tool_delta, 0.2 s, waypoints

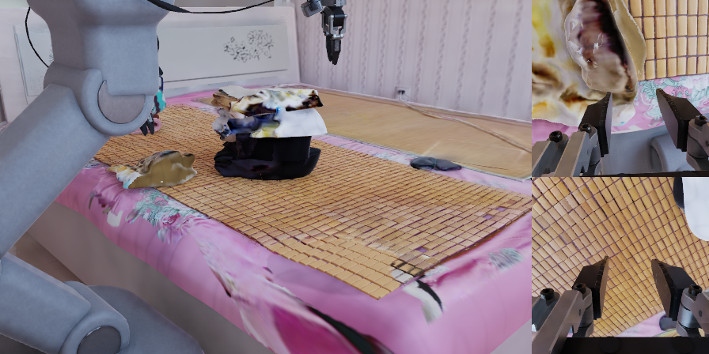R 163 129 1299, 4 99 12, -16 -11 98, 39. L -329 341 1429, 25 96 -12, 64 -25 -73, 37. Camera 497, 0 32 95, 100 0 0

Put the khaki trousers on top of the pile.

R499499500500500501501 L502501500500501500501
